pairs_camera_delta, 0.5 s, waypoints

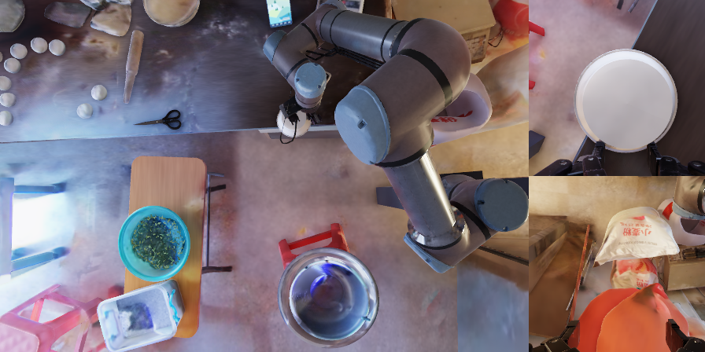R 1097 -259 290, 5 -43 90, -99 9 10, 87. L 147 -223 1061, 12 4 99, -48 -87 9, 45. Camera 1092, -11 -4 -99

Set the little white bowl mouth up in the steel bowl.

R: grip=+1 | L: position x=-2 y=+0 z=-28 rotation rx=+2.3 ry=+0.6 rz=-3.8 grip=-20
